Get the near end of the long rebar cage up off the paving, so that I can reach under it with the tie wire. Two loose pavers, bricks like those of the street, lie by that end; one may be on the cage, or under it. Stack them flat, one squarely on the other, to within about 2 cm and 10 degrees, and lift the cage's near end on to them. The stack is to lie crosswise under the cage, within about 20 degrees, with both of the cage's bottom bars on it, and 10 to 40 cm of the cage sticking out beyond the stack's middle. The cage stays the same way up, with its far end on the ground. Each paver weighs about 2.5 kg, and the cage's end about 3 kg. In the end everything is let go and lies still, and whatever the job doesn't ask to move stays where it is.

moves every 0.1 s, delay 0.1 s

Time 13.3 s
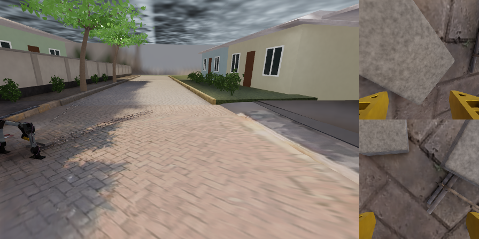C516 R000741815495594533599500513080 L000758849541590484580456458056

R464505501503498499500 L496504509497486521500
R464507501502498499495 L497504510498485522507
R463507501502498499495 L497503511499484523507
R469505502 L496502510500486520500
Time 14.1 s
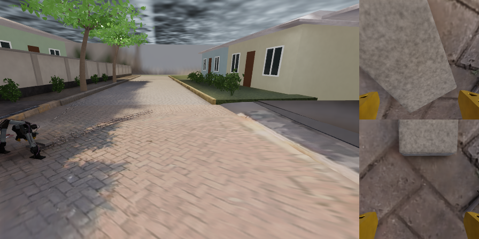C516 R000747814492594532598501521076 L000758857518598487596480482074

R500499500502501498500 L494502517507478527509
R500498501502501498500 L493501515508479525506
R500498501502501498500 L492501511507484521500
R500498501502501498500 L491500510507485519506
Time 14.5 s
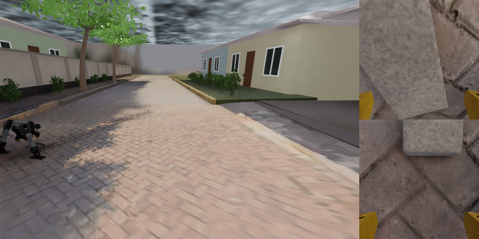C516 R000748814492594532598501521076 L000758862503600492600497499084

R500498501502501498500 L490500509507487518506
R501499501502501497500 L492500509508488518500
R502501501 L492500508508489517500
R504502500 L492500508508489517500
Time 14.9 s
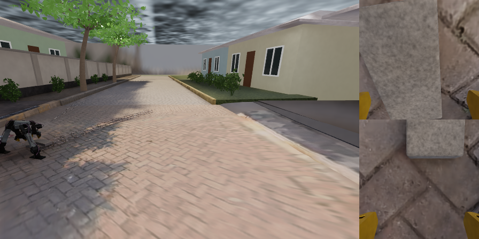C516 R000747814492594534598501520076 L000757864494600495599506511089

R505501499 L492500509509489516500
R504500499 L491500507508492514500
R502500499 L490500504506495512500
L490499502505497511500
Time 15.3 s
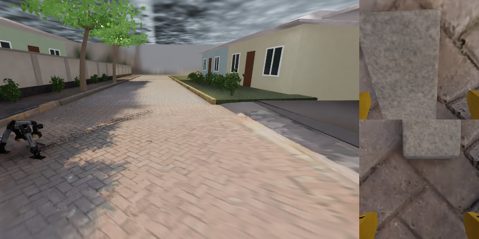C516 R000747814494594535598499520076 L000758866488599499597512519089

L491499502505498510500
L491499502504498509500
L492500502504499509500
L493500502504499508500
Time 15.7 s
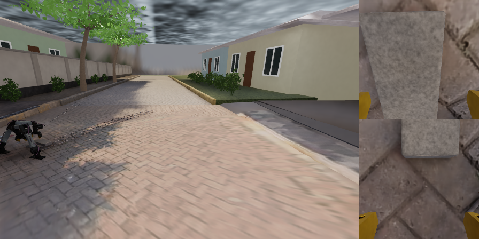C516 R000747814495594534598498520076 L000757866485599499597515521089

L494500502503500506500
L495499502502500504500
L496499502
L498499502
